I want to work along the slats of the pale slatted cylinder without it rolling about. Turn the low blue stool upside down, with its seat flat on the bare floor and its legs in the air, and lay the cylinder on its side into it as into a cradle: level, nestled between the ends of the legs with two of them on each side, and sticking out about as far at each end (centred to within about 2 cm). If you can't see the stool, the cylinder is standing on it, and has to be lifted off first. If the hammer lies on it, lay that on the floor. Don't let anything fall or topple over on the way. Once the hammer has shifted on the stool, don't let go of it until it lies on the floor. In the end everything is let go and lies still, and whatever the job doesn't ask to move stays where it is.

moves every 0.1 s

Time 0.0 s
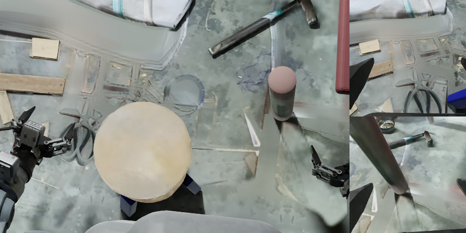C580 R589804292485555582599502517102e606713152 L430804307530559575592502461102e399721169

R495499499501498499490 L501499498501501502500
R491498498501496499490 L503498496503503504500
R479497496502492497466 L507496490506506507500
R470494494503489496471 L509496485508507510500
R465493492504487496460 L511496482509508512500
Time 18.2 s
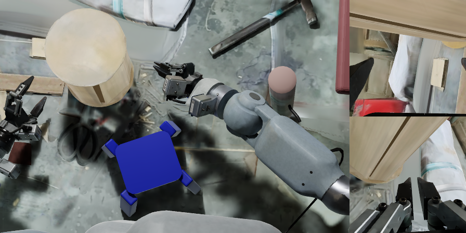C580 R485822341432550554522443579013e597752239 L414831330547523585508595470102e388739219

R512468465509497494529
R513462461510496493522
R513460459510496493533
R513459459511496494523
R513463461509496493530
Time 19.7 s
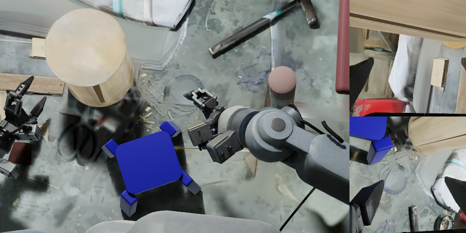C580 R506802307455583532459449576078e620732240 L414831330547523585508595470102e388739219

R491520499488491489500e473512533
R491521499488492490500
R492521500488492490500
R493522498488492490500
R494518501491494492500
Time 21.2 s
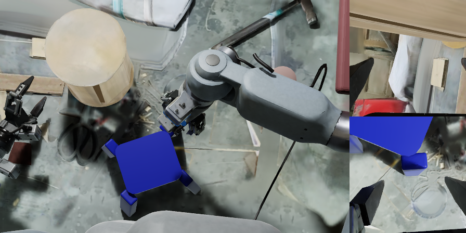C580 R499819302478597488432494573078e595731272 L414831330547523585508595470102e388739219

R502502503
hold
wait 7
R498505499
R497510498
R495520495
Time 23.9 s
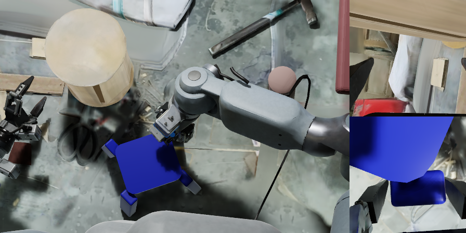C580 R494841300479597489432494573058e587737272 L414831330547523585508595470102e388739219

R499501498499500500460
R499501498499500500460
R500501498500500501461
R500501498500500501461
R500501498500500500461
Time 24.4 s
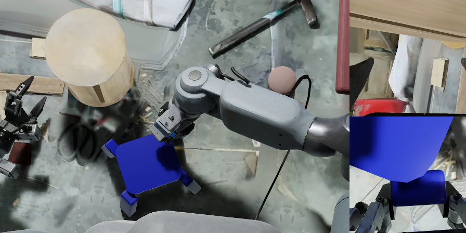C580 R494841300479597488432494573040e587737272 L414831330547523585508595470102e388739219

R499501498
R499501498
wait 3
R500497499 L501499497499500500500
R500493499 L502498495498501500500
R500482499 L506497490496503501495
R499472501501499501490 L509496486495504501495
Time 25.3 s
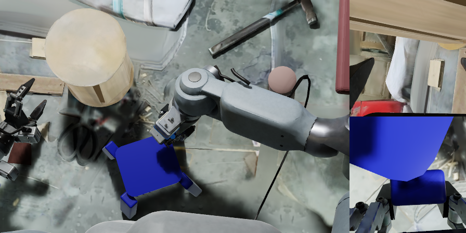C580 R495839298480597488432495573040e588736272 L414830328548526584507594466101e386737218

R496466504505498505490 L512494482494505500494
R495466504508497507490 L514494479493506500500e480473497
R495471502511496509490 L514492478493506501495e479470499
R492474503513495511490 L516494476492507501500
R493477500514494512490 L518495475492507500494
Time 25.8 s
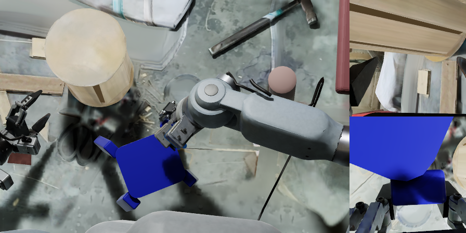C580 R493825301467594504430472566040e600732267 L419827317556538574500589454093e376722216

R493478497514493512490 L516494477492507501500
R494478495514494511490 L515493477492506501494
R494478495514494512490 L515492478493506501500
R494479494514494512490 L515493477492506500495
R496480494514494511490 L514494477492506500500
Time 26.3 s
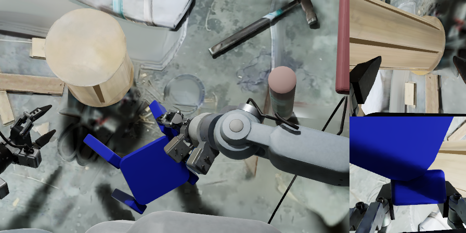C580 R490817301449583523432445549040e612730257 L424824307561548563494582443086e370711218

R495480494513494511490 L514494477493507501495
R496480494513494512490 L515493477492506501500
R497480495514494512490e519496475 L515493477492506501494e491474515
R498482494514494511490 L515493476492507501500
R498481494514494511490 L514495476492507501494
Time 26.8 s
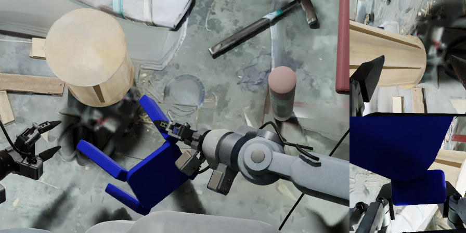C580 R488808299432563536441423524040e622727245 L430821296566558548485573433079e365698224

R498481495514495511490 L514494477492506500500
R499483494513495511490 L515494476492506500495
R500484495514495512490 L514494476492506501500
R502486497514495511490 L514493476492506501495
R503487496514495510490 L514493476492506501500
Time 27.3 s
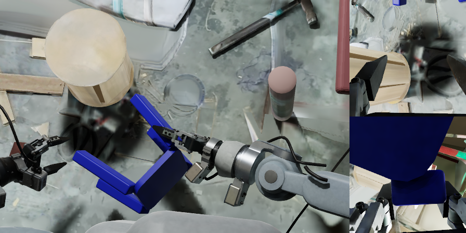C580 R487797296416535542459409492040e626725238 L435817284569566531475562425072e364687231

R503486497514495511490 L514493476492506500494
R503487497514495511490 L514494477492506500500
R503490498513496510490 L513494478493506501494
R502491499511497508490 L511494482494505501500
R501492499509497507490 L509496485495504500500
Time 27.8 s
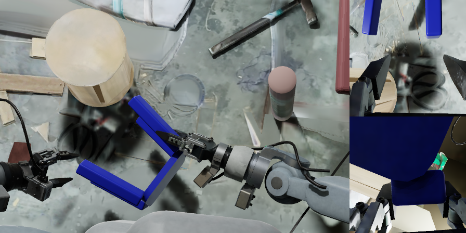C580 R488791294409510539476408469040e625727236 L440815274569570516466552421065e364681235

R500494501505498504490 L506498491497502500500
R499495502505499503490e497505496 L505498493498501500500
R499491501506499504490e497506496 L505497492498502500500
R500492501505499504490 L505498491497502500500
R500492502505499504490 L504498492497502500500
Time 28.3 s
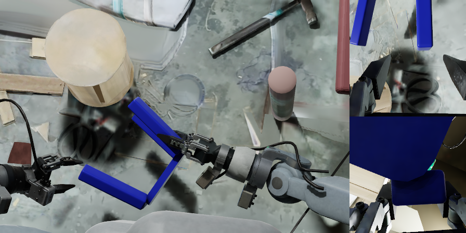C580 R488790293407502537482410461040e624730235 L442814270570571511464548420065e364679237

R499492503505499504490 L504498494
R499493503505499503490 L504498495498501500500
R500493502505499503490 L504498494498502500500
R499494503503499502490 L503498496
R499495503
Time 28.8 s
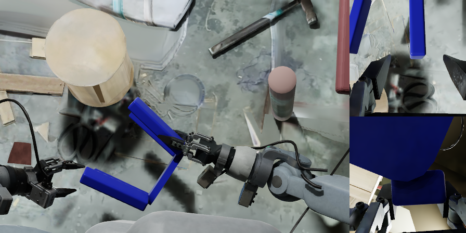C580 R488789292406497535486411456040e623731235 L443813268570571508462546420065e364679237

R499495503
R499494503
R499494503
R499494504
R499495503
R499497502
R499498500
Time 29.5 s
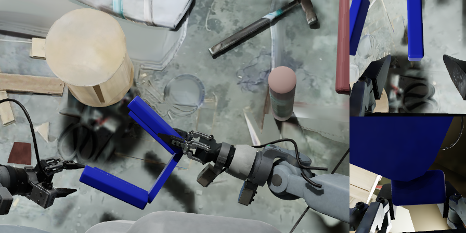C580 R488788293406496535487412455040e623731235 L444813268570571508462546420065e364679237

hold
hold
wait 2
L503504500
L507508500
L514514502
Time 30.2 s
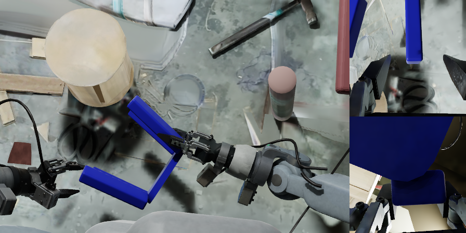C580 R488787293406496535487412455040e623731235 L446815267570572507461545420065e364683234

L519519503
L520519504500498500500
L517516505
L513512504
L510510503
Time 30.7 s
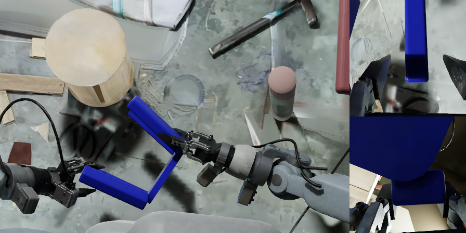C580 R488787293406496535487412455040e623731235 L454822268569572508462545419065e365696226

L508510501
L507508501
L506507501
L505506501
L503505500
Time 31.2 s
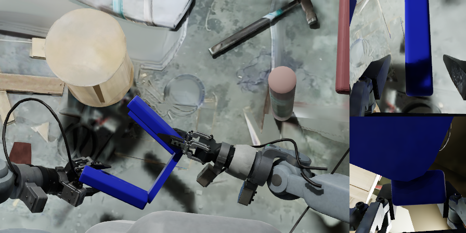C580 R488787293406496535487412455040e623731235 L457826269569572508462546419065e367703223

L503505499
L504506499
L505505500
L502503500500500500460
L500502500500500500460
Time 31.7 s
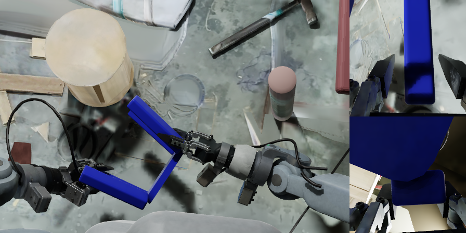C580 R488787293406496535487412455040e623731235 L459828269569572508462546420045e368705222

L500501499500499500460
L501501499500499500464
L501501498499500500475
L500501497499500500475
L500501497499500500475
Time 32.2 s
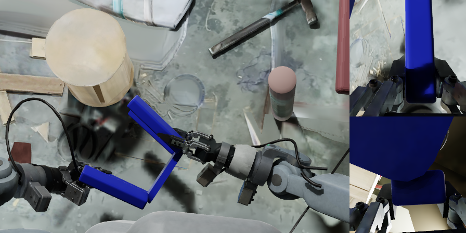C580 R488787293406496535487412455040e623731235 L459828270569572508462546419025e368705222

L501501497
L501501498
L500501498
L500501498
hold
R500500500500500501539
R500500500500500501539
R500500500500501500534
R502504501499501499516 L502496506
R502505500 L502495507
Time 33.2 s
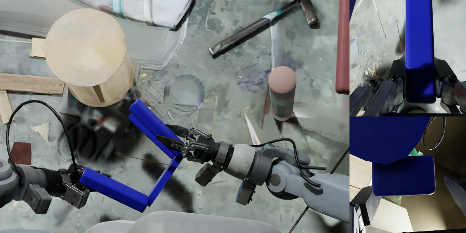C580 R488786293406495535488412454077e623731235 L458829268569572507462544419025e368706222

R502505499 L502497505
R501503499 L501498503
L501498502
R506502498
R511502496
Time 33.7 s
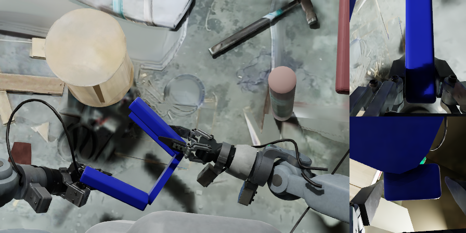C580 R489787293407495535488412455078e623730235 L459828269569572508462545419025e368706222

R523503492 L499500501
R531503488 L499500501501500500490
R523503491
R523502491 L496503502503502503490
R529500489 L493504505506504504490
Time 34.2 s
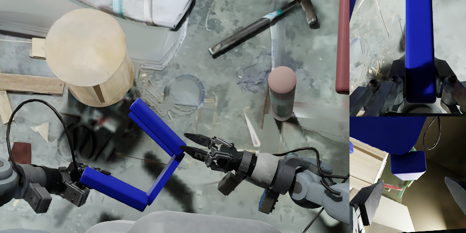C580 R500787288406495535488412455078e628726230 L458829269568573508461546421025e368705222

R523503492 L496501505504503502490
R517503494 L493503508507504504490
R517500494 L488506512512506507490
R520503494 L487505515514507508490
R517502494 L488504515514508508490
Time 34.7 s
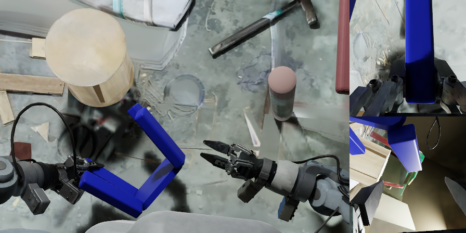C580 R512788284406495535488412455078e632720226 L452831275561578516446555436025e367704222

R514502495 L488503515514509508490
R512502496 L488502515514508509490
R511501496 L489500515515508509490
R511501496 L492499514515509508490
R511501497 L493499512514508508490
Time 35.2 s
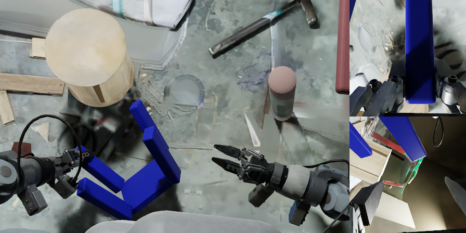C580 R517788282406495535488412455078e633718224 L446832284552580529429560462025e367702223

R511502497 L493498512514508508490
R509501497e502499493 L494497511514509508490
R507501497e501500493 L494496511514508508490
R504500499 L496495510514508508490
L497494508514509508490
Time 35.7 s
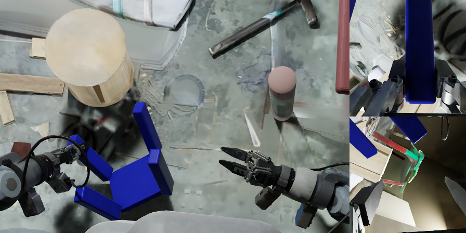C580 R521789280407495535487412455078e634717222 L443831291546578543417554490025e366701223

L498494507514509508490
L498494507514508509490
L499493506514508509490
L500492505514508508490
L501493504514508508490
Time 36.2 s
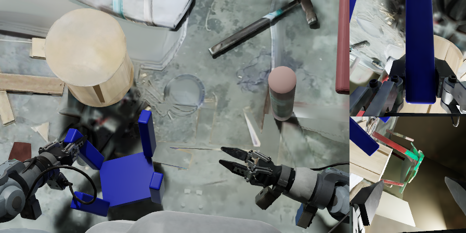C580 R521789280407495535487412455078e634717222 L441827295542571557410540517025e366701223

L501493503514508508490
L503493501514508508490
L503494500514508508490
L502502499511506506490
L501509499508504505490
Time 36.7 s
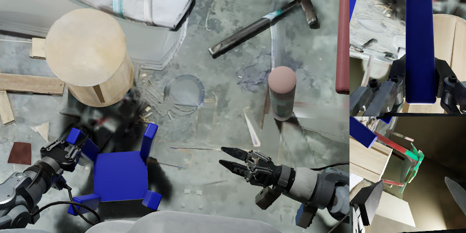C580 R521789280407495535487412455078e634717222 L442826296542562567409522537025e367704220

L500514500505502503490
L499514501
L499512501
L500509501501501500490
L501507500
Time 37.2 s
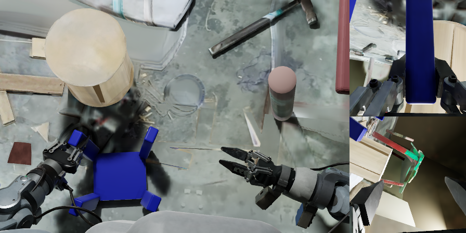C580 R521789280407495535487412455078e634717222 L442832296541561568410519538025e370710217

L501507500e505509492
L501507500e505510491
L500506500
L498505499
L498506498
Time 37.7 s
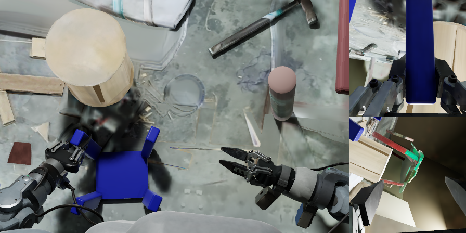C580 R521789280407495535487412455078e634717222 L443833297542560568410520539025e371713215

L497506497
L497506496
L500500500
L500500500
L499496499
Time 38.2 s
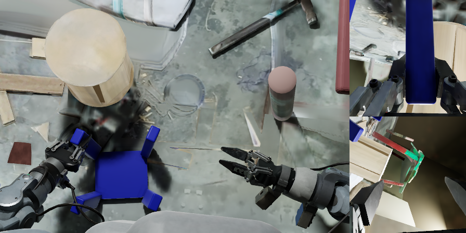C580 R521789280407495535487412455078e634717222 L443833297542560568410519539025e371713215

L499496499
L500497499e499498500
hold
hold
hold
hold
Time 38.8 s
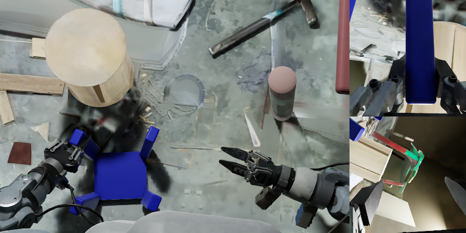C580 R521789280407495535487412455078e634717222 L442833297542561568410519539025e370712215

L501499501501500499538
L501499501501500499538
L499501499500500500533
L498502498500500500514
L499502499
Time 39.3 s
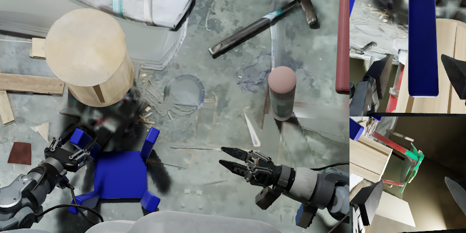C580 R521789280407495535487412455078e634717222 L443832297542559569410519539061e371712215

L499502499
hold
hold
R495504503500501498506 L498496495
R490508507500502497506 L495491490
R483510513500503496517 L489484482
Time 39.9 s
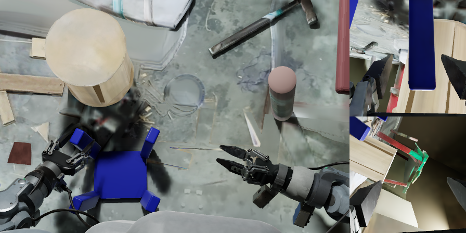C580 R520791282407498537484412456083e634717222 L442831295543559568410520539061e370710216

R478514518499503495514 L486479477
R479512519499503495510 L488481477
R484512523496503498506 L487483481498501499495
R488513528494504501500 L484482485498501498495
R492514530494505501500 L484483488e494472512
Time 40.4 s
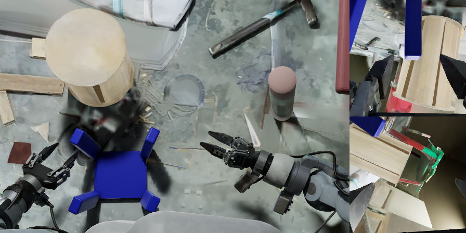C580 R511800293410506543477410464099e629725227 L433820286544559568411521539057e364693223

R494516531493505501500 L484489500498503496475e497479510
R494517533491505502500 L480492514496505492475
R494515532492505502500 L474494523498505494483
R491515530492504503500 L474497527498505494472
R487516528491504503500 L476499529497505492475
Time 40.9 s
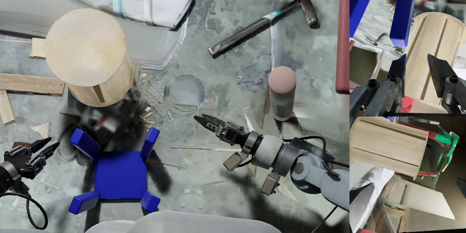C580 R508808308413509549479404481099e622733233 L425817292558557558419537545020e364688227

R486516527491504503500e481520506 L473497534499505493483
R482516525491504504500e478521506 L477501536500504495486
R479518524490504505500 L481504540501502495490e509541481
R477518519491503504500 L485504539503502495500e511544486
R479518520491504504500 L485505540504501497500
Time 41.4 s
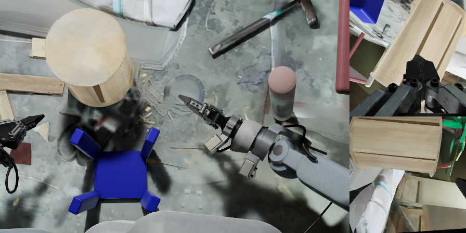C580 R498816320415511552487401499099e611742238 L418818308569550553427546551000e367704222

R478518521490504504500 L488508541504501498500
R477518521491503504500 L491508540504501497500
R478517521491503504500 L490510539506500499500
R478518522490504504500 L488511538508500502500
R478517522491504504500 L490512536508500502500
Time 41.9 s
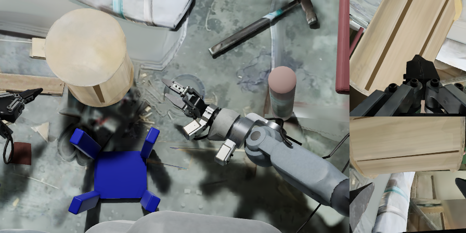C580 R487825329418513555496402517099e597750243 L415824326571544555430542558000e375723227

R487510514495502502500 L492506523504499501500
R491509513496502502500 L493506519504499502500
R490510515495502502500 L493508519506500502500
R485508513495502503500 L495508520506499502500
R489506512496502502500 L493507517504499502500
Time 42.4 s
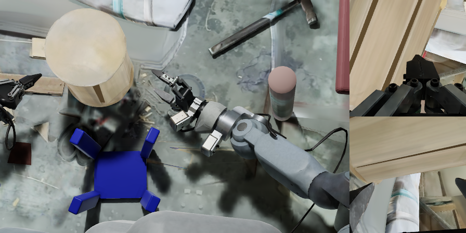C580 R481830335419514556502403526099e587754246 L413828336570540559429535561000e382732233

R492507510497502501500 L494505514504499502500
R494505508497501501500 L496504511503499501500
R494503507 L497504508502500501500
R495502507498501501500 L497502508
R494502507 L497502508502500501500
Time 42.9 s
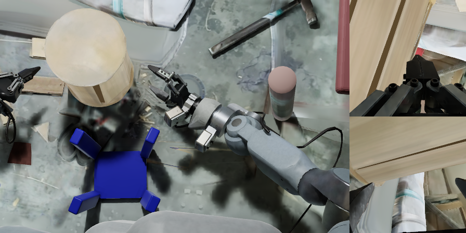C580 R478833338419515557504405530099e582755248 L412829341569539561428530562000e385735238

R494502506498501501500 L498503507503500501500
R495502506 L499503506
R497500505 L498502504
R498499503 L498500502
R499498503
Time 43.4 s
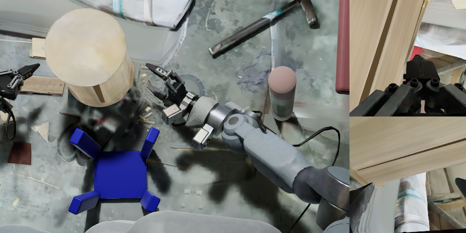C580 R477834339420515557505405531099e580756249 L411830343569538562428529563000e387737240

R499498502
R499498502
R498498502
R498498502
hold
hold
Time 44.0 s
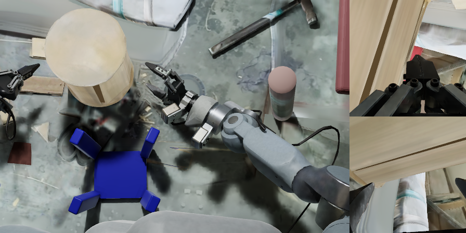C580 R476834340420515558505405531099e579756249 L411830343569538562428529563000e387737240

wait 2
R495500502 L504501502
R490501504 L508503504
R482501507 L515504508
R480502509 L517505510
R482502508 L515504509
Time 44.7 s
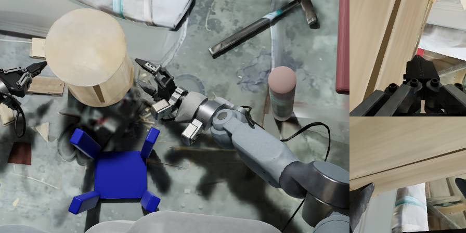C580 R469834343419514557505405531099e573756252 L417832345569538562428529563000e389739241

R487502505 L513502505
R490502503 L511502503
R490501502 L511502501
R495500502 L506501500
R496500501 L505501498
